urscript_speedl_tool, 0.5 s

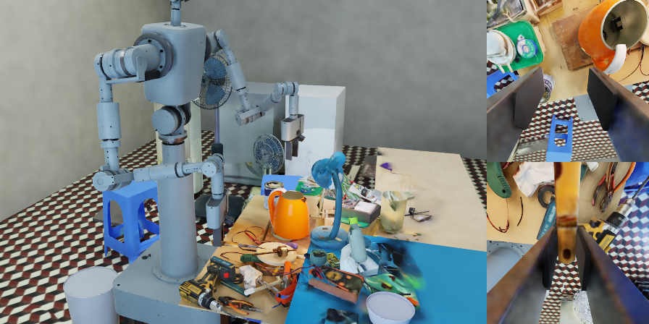R -89 827 1439, 0 100 0, -19 0 -98, 19. L 218 675 1937, 0 100 1, -53 1 -85, 48. Camera 1017, 0 34 94, 100 0 0

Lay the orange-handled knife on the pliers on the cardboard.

speedl(in_tool([0.040, 0.083, 0.243, -0.02, -0.01, 0.64]), a=5) # right
rq_move(255) # right
speedl(in_tool([0.000, 0.000, 0.000, 0.00, 0.00, 0.00]), a=5) # left
rq_move(116) # left
